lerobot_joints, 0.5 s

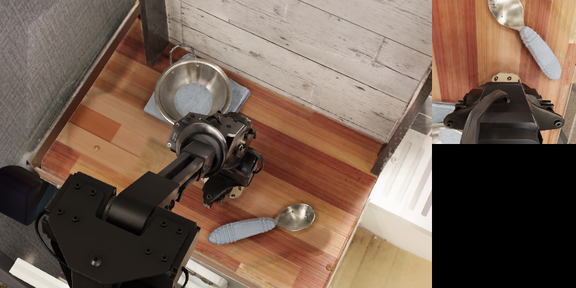R joints 4 16 33 4 39 88, 291 10 17, 2 0 -100, -100 -3 -2, 35. Camera 26 -118 864, 33 18 -93, 47 -88 0
{"j1.pos": 3.9, "j2.pos": 16.5, "j3.pos": 32.7, "j4.pos": 4.4, "j5.pos": 38.9, "j6.pos": 88.3, "grip.pos": 71}

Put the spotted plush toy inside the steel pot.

{"j1.pos": 4.0, "j2.pos": 14.8, "j3.pos": 32.0, "j4.pos": 4.1, "j5.pos": 41.1, "j6.pos": 88.6, "grip.pos": 0}
